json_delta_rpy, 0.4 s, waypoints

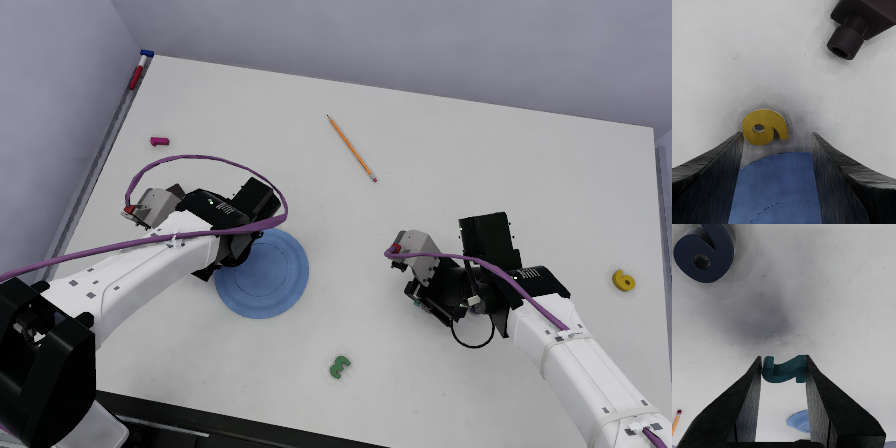R 322 -129 47, 12 49 -86, -95 31 4, 35. L 331 282 48, 18 68 -71, 97 -24 2, 48. Camera 145 1 779, 36 7 -93, 19 -98 0

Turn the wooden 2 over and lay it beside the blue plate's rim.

{"right": {"position": {"x": 35.2, "y": 48.2, "z": 41.9}, "rotation": {"roll": 19.2, "pitch": 1.7, "yaw": -9.0}, "grip": 0.00}, "left": {"position": {"x": 14.1, "y": -23.3, "z": 31.5}, "rotation": {"roll": -14.1, "pitch": -2.7, "yaw": -4.6}}}
